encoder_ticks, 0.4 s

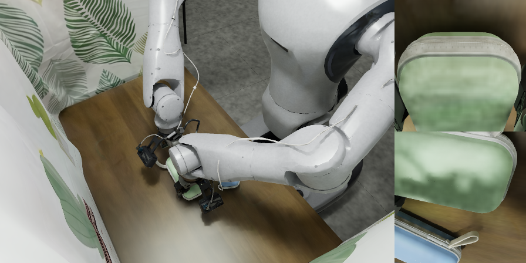R joints 16 -84 -49 -77 73 27 27, 422 -20 70, 1 21 -98, 7 -97 -21, 119. L joints 10 -74 18 -67 -151 30 52, 429 81 14, 0 -4 -100, 100 -1 0, 83. Camera 587 410 873, -28 -50 -82, -87 50 -1
2225,1097,1489,1177,2882,2352,2352,119,2166,1201,2253,1287,326,2386,2642,83

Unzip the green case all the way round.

2207,1107,1500,1199,2892,2330,2351,121,2166,1201,2253,1287,326,2386,2642,60
